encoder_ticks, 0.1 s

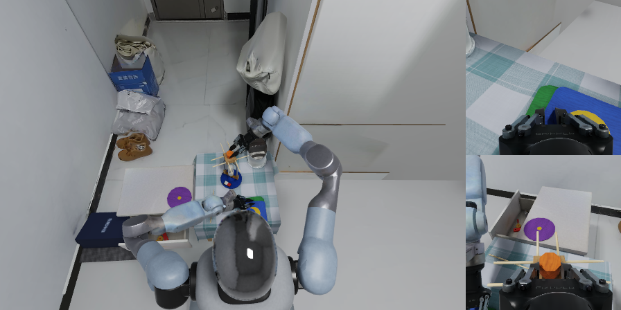R joints 41 72 -94 47 74 6 -73, 595 17 275, -18 69 -70, 97 25 0, 32. L joints 13 -54 56 -94 -55 22 3, 431 -98 18, 27 -71 -65, -90 -42 9, 18. Camera -81 20 1327, 54 -1 -84, -5 -100 -2
2511,2868,983,2584,2892,2113,1218,32,2196,1436,2683,973,1426,2303,2077,18

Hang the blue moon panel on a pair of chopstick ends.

2511,2868,983,2584,2892,2113,1218,0,2199,1441,2689,961,1424,2305,2071,18
